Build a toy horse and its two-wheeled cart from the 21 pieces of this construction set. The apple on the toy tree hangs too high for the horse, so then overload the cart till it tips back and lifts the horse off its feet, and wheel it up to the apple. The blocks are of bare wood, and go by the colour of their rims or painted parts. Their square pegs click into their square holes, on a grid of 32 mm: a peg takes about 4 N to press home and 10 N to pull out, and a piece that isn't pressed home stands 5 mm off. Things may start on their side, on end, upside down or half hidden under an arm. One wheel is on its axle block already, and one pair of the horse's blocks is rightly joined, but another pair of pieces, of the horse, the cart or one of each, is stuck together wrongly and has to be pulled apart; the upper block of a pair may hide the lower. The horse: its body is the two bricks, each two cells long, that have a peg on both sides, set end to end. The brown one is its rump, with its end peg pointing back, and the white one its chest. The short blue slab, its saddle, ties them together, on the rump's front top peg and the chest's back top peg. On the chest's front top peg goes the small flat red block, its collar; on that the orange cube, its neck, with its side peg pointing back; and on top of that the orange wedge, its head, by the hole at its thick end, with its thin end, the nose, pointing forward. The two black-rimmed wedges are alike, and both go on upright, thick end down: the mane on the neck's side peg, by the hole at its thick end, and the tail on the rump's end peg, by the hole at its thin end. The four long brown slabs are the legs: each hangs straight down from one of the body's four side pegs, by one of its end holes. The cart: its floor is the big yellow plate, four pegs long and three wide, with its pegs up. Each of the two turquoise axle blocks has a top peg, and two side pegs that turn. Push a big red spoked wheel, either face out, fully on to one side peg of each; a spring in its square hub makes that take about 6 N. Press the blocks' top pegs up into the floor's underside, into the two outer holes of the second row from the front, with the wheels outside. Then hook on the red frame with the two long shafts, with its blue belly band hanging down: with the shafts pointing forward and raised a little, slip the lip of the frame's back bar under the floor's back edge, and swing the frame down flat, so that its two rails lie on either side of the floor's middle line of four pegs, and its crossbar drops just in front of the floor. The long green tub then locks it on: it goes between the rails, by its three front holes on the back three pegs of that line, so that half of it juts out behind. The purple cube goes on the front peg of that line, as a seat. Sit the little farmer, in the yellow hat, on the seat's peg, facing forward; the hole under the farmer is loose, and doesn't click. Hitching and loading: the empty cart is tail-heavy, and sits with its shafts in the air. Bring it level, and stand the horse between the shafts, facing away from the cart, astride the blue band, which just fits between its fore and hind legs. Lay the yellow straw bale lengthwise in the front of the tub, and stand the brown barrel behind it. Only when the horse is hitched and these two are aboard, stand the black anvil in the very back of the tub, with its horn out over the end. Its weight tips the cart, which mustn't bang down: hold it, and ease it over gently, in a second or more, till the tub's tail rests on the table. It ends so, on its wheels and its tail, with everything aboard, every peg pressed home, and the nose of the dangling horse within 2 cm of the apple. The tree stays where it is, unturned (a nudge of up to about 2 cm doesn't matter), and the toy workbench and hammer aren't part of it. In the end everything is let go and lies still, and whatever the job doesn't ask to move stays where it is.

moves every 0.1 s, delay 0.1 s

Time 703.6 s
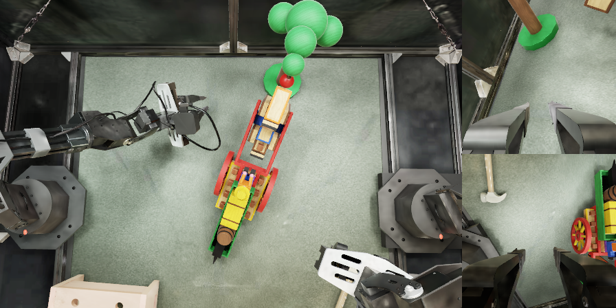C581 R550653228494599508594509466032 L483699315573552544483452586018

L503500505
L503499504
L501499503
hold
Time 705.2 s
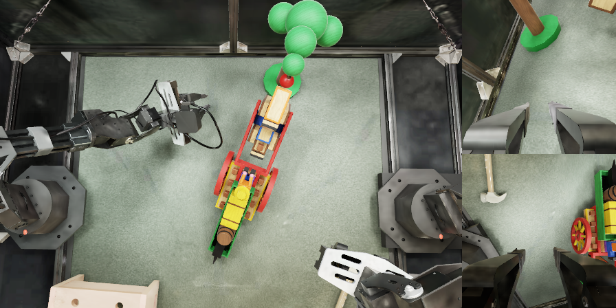C581 R550653228493599508594509466032 L484699316574551544482451585018

done
